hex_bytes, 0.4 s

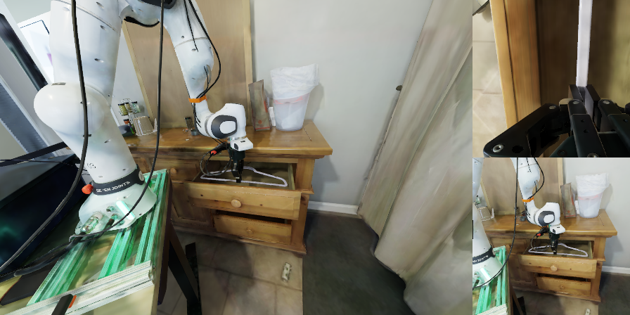R -31 424 589, -3 99 -11, 27 12 95, 11. Camera 299, -5 46 89, 99 10 0

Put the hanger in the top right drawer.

7EF8959CD77780080DFFF
